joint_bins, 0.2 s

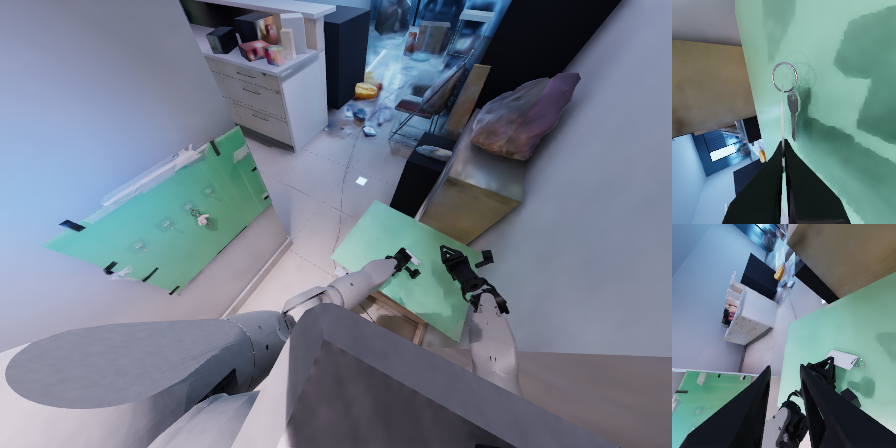R joints 10 -16 5 106 -73 -32 -9, 562 -158 294, 79 49 -36, 0 -60 -80, 34. L joints 16 0 -36 -48 -78 4 4, 631 -82 37, 75 -38 -55, -49 24 -84, 2. Torso joints -248. Base. Head 25 57. Camera 129 79 933, 49 23 -84, 43 -90 0

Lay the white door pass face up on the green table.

128 128 128 128 128 128 128 100 129 128 128 134 128 128 125 0 128 128 128 128 128 128
